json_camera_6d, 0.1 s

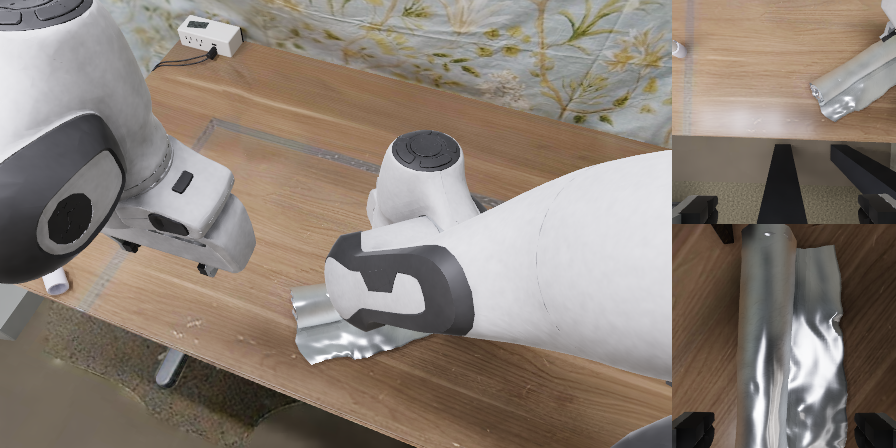R 89 77 737, -1 54 84, 27 81 -52, 78. L -176 31 519, 0 56 83, 95 26 -18, 78. Camera 773, 0 -54 -84
{"right": {"position": [0.089, 0.077, 0.737], "rotation": [0.962, -0.227, 0.154, 0.275, 0.808, -0.521], "gripper": 0.078}, "left": {"position": [-0.176, 0.031, 0.519], "rotation": [0.316, -0.787, 0.529, 0.949, 0.260, -0.181], "gripper": 0.078}}

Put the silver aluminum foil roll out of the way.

{"right": {"position": [0.081, 0.070, 0.764], "rotation": [0.977, -0.183, 0.111, 0.214, 0.823, -0.526], "gripper": 0.078}, "left": {"position": [-0.176, 0.031, 0.519], "rotation": [0.316, -0.787, 0.529, 0.949, 0.260, -0.181], "gripper": 0.078}}
